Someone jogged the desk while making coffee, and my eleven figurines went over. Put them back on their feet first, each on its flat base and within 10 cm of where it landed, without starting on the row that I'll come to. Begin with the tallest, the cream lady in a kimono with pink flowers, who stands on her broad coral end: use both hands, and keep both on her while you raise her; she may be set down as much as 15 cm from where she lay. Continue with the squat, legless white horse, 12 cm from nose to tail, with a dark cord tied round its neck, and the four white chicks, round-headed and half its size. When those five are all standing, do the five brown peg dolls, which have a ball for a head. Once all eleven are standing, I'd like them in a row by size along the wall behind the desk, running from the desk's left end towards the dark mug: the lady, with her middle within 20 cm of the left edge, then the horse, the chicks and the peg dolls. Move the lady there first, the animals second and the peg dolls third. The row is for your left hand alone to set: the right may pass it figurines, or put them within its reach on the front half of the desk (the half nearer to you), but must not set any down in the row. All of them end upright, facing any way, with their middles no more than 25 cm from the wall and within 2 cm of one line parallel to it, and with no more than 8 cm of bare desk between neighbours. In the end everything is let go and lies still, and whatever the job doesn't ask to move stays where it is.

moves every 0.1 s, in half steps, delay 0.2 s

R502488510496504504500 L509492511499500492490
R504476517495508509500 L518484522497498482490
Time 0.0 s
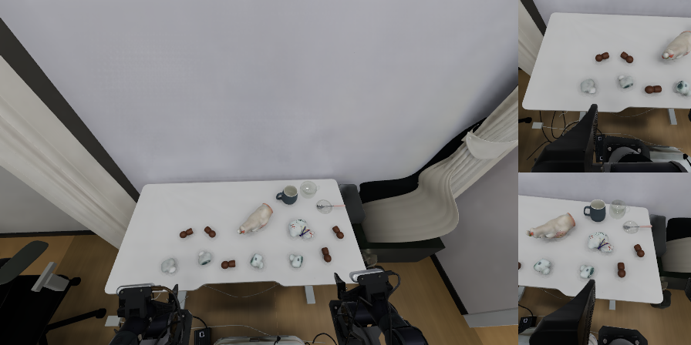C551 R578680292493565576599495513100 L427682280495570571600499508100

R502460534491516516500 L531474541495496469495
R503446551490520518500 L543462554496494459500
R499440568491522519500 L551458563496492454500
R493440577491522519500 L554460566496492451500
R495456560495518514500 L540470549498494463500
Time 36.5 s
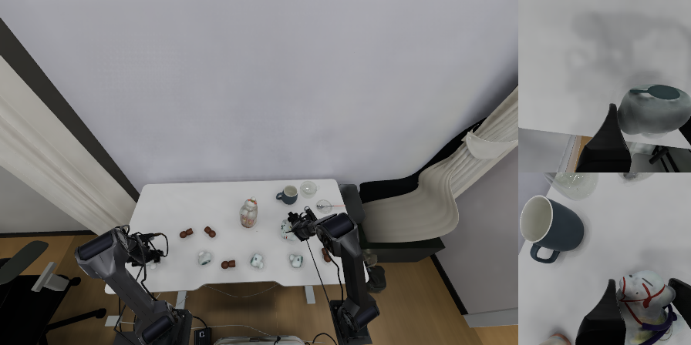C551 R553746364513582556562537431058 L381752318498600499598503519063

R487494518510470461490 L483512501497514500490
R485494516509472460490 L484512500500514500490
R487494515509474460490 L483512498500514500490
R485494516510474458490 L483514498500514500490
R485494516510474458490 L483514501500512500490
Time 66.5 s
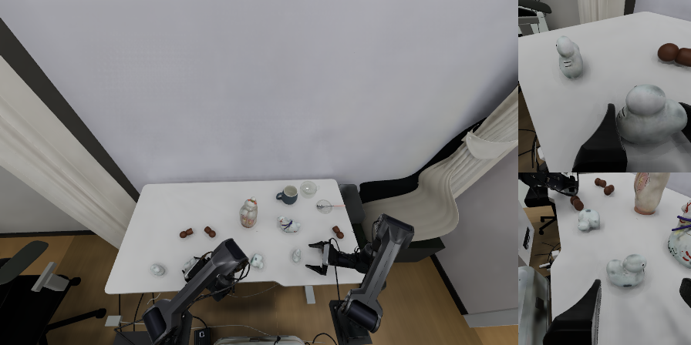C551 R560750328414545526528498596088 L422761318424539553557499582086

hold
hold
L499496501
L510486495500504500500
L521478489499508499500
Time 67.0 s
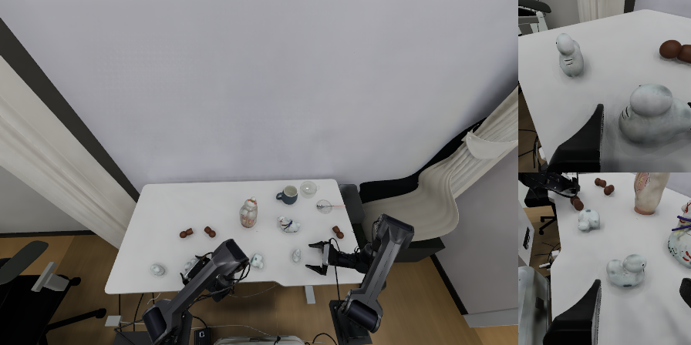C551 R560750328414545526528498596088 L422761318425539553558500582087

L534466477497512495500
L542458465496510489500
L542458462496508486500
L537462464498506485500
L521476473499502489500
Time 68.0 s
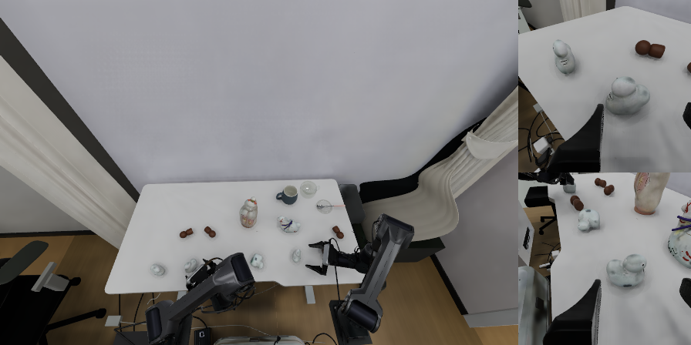C551 R560750328414545526528498596088 L432753312435545561567496574087

L497498495
L498498496
hold
hold
hold
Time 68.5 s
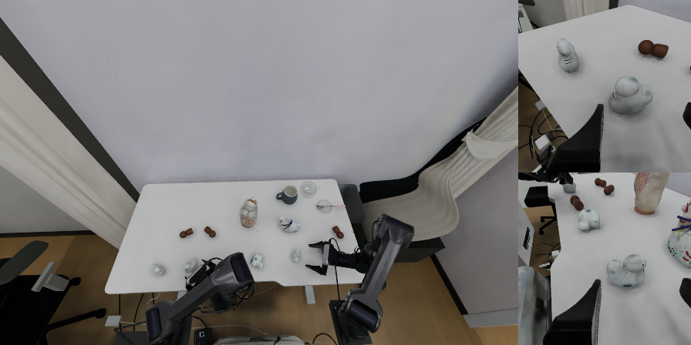C551 R560750328414545526528498596088 L432752311434546560565496576087

hold
L504488501496504496500
L509476502492506491500
L520470504483508480500
L530474505477512472500
L539482505472514465500
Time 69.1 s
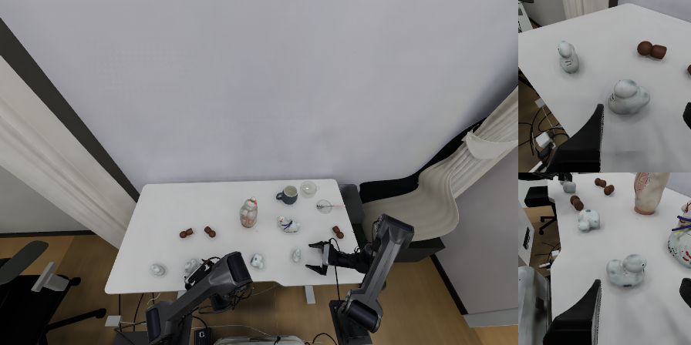C551 R560750328414545526528498596088 L433749311437551559566495575087

L541488505472516462500
L547492507473518461500
L550492507475522462500
L556494509475526465500
L559494509474530466500
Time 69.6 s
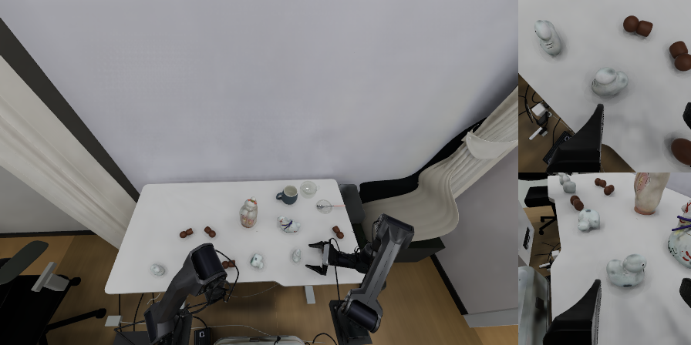C551 R560750328414545526528498596088 L442744312460575553571489570087

L560496508476534470500
L560496508477538472500
L560496508479540476500
L560496508479544479500
L560496508479546484500
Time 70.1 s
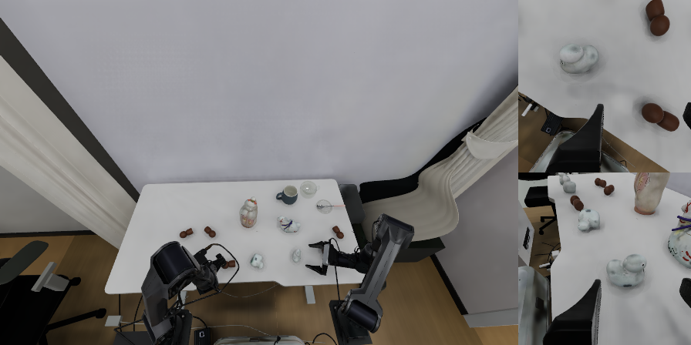C551 R560750328414545526528498596088 L453743313488589544581483556087

L559496509481548486500
L562494515484550488500
L560494516485550490500
L556494515488552492500
L553492515490552494500
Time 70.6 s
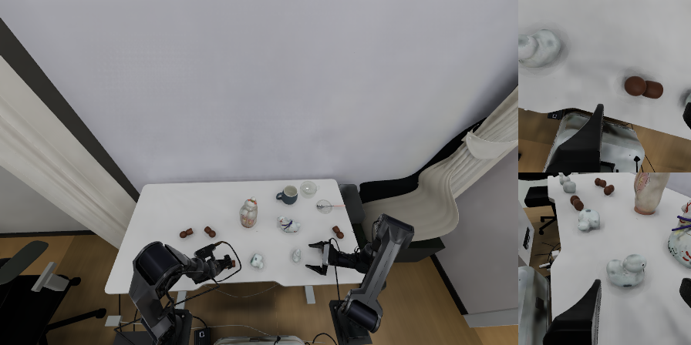C551 R560750328414545526528498596088 L462743312508595530593482532088

L550494513491552498500
L550494513491552498500
L546496511492552501500
L542498510492552503500
L526502507493536505500
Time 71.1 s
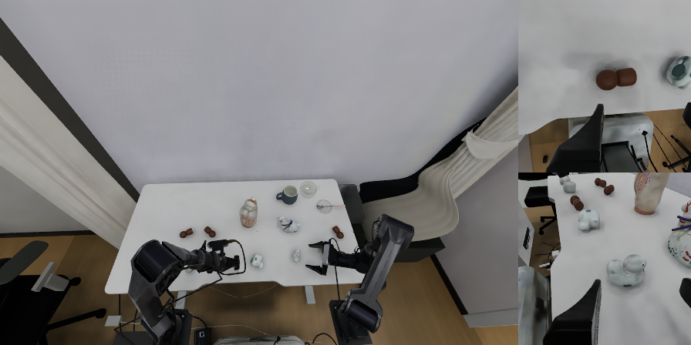C551 R560750328414545526528498596088 L473741313521596517598480496087

L522502509496532504500
L522502509496528504500
L525500511497530503500
L518500510499524504500
L516502506499524504500
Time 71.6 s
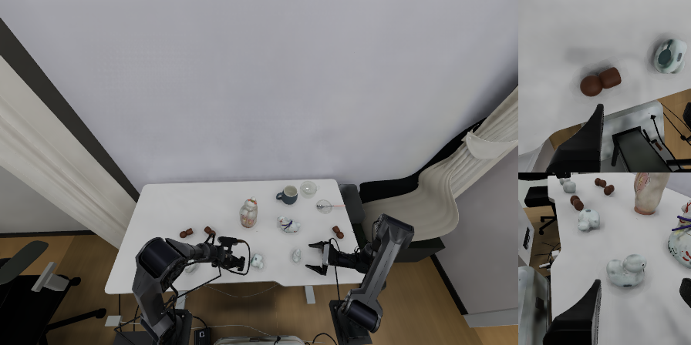C551 R560750328414545526528498596088 L477741314521597509596482477087

L519502506499524504500
L522502509499526504500
L522500509499528504500
L516502509500520503500
L510502506501514501500
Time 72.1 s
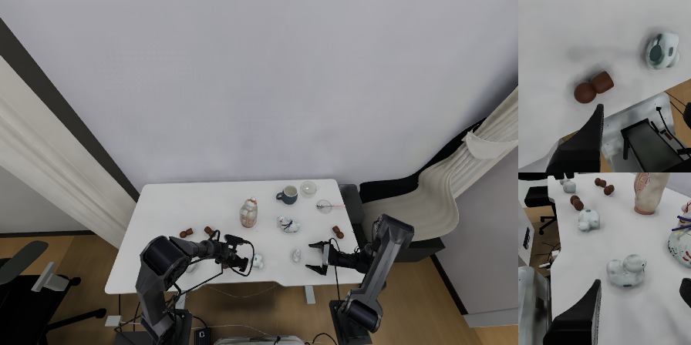C551 R560750328414545526528498596088 L479741314520598505592483465088

L506502505500508500500
L505502507
L505502507
L506500508
L503500508
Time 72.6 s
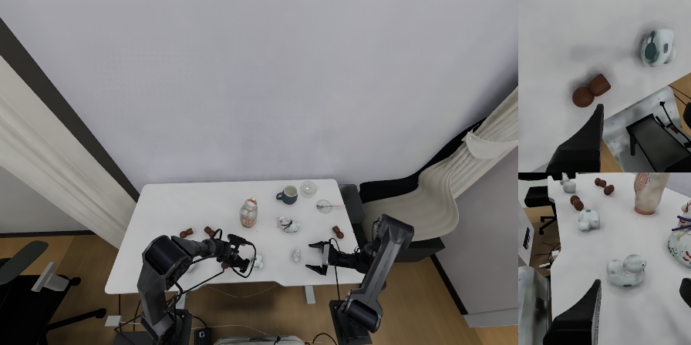C551 R560750328414545526528498596088 L480742314520598504590484460088

L502500507
hold
hold
L510500501500516503500
L521498500499530507500
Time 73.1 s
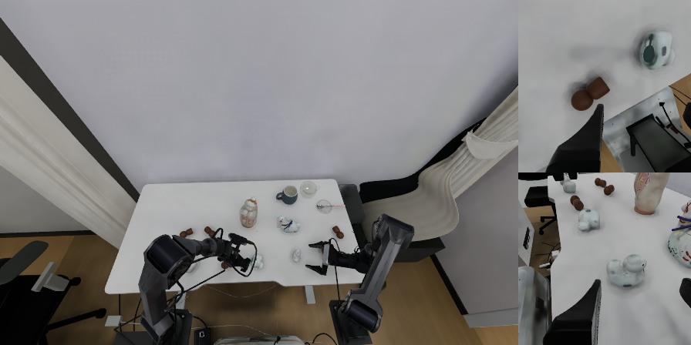C551 R560750328414545526528498596088 L481742315520598504590483459088

L527498503499542510500
L530500500501550511500
L528500498499552513500
L528500495499552513500
L527500497501550514500
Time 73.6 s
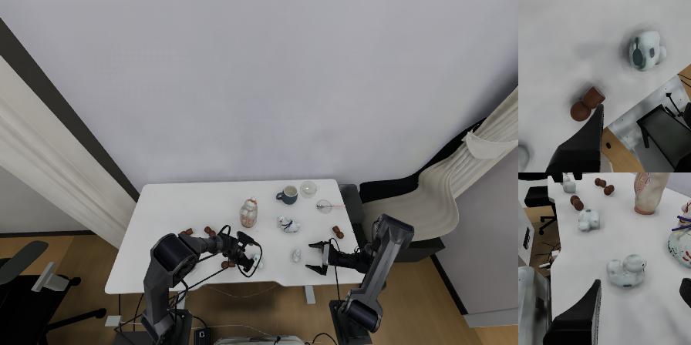C551 R560750328414545526528498596088 L486742316515599499578487438088

L527500497501550514500
L525502498502550515500
L527500500503550518500
L525502498503550518500
L525502498504550520500
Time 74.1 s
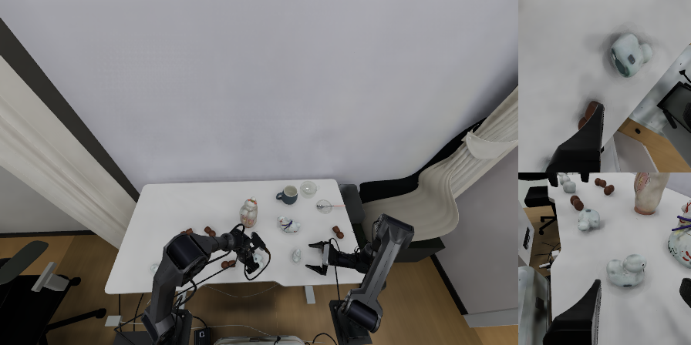C551 R560750328414545526528498596088 L491742316505600495554494416088

L524502500504548520500
L524500500506548521500
L524500500507546522500
L523500501507546522500
L523502501507546525500
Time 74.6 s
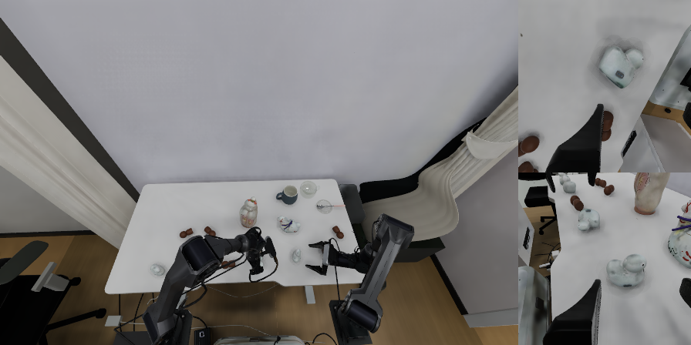C551 R560750328414545526528498596088 L498742317489599500520502402088

L524502503507546525500
L524504503509546526500
L523504504509544526500
L523504504510542528500
L522504506512542529500
